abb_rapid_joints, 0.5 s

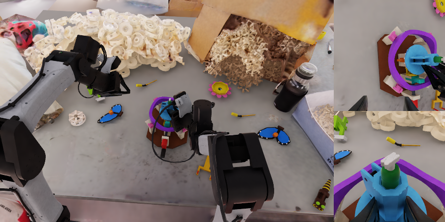R joints 12 106 47 35 -30 -12, 448 -55 114, 68 64 -34, 69 -73 0, 27. L joints -5 104 99 -57 27 -10, 432 120 214, 37 -48 -80, -11 -87 47, 36. Camera -48 -95 761, 60 7 -80, 12 -99 0
T_ROB_R: MoveAbsJ [11.6,105.9,47.4,35.2,-29.7,-12.0], vmax, fine, tool0;
T_ROB_R: g_MoveTo 26.9;
T_ROB_L: MoveAbsJ [-4.6,104.5,98.6,-56.8,26.6,-10.3], vmax, fine, tool0;
T_ROB_L: g_MoveTo 35.7;

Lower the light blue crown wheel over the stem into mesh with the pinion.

T_ROB_R: MoveAbsJ [11.4,105.7,47.2,34.4,-29.5,-11.8], vmax, fine, tool0;
T_ROB_R: g_MoveTo 50.9;
T_ROB_L: MoveAbsJ [-4.5,104.5,98.5,-56.4,26.1,-10.4], vmax, fine, tool0;
T_ROB_L: g_MoveTo 41.7;
